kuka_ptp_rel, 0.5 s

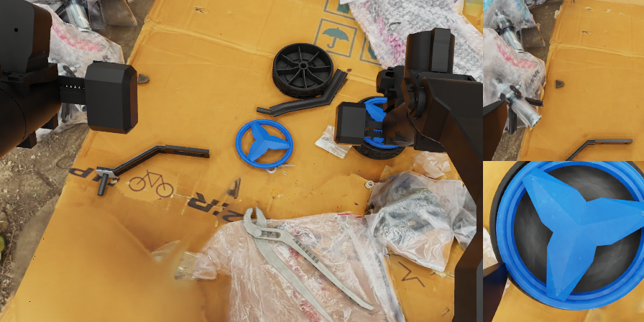R joints 1 116 84 -37 0 0, 459 -199 50, 36 1 -93, 3 -100 0, 83. L joints 0 69 75 -44 0 0, 349 211 300, 79 1 -61, 0 -100 -1, 86. Camera 80 -8 700, 42 5 -91, 13 -99 0

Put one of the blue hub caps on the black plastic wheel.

R: PTP_REL {A1 0.08, A2 -0.15, A3 -0.90, A4 1.30, A5 0.19, A6 0.23}
R: GRIP(78.1)
L: GRIP(86.0)
